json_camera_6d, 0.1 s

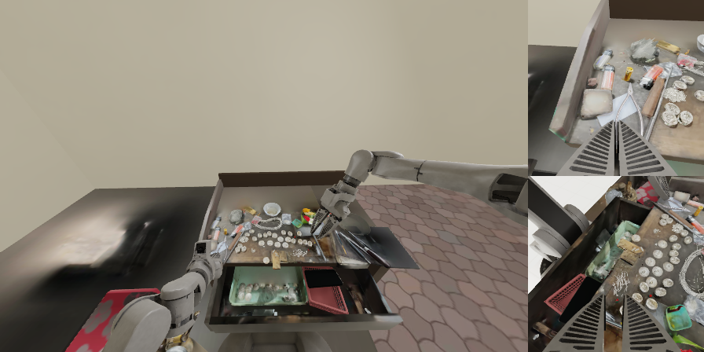R 218 238 629, -41 87 27, -51 -47 73, 26. L -205 342 653, -7 21 98, 99 -7 8, 3. Base. Camera 661, -2 -84 -55
{"right": {"position": [0.218, 0.238, 0.629], "rotation": [-0.757, -0.165, -0.632, -0.505, -0.465, 0.727], "gripper": 0.026}, "left": {"position": [-0.205, 0.342, 0.653], "rotation": [-0.082, -0.975, 0.206, 0.994, -0.066, 0.083], "gripper": 0.003}, "base": [0.000, 0.000, 0.000]}

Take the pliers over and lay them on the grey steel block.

{"right": {"position": [0.218, 0.238, 0.629], "rotation": [-0.757, -0.164, -0.632, -0.505, -0.465, 0.727], "gripper": 0.026}, "left": {"position": [-0.206, 0.333, 0.646], "rotation": [-0.082, -0.975, 0.205, 0.994, -0.066, 0.084], "gripper": 0.000}, "base": [0.000, 0.000, 0.000]}
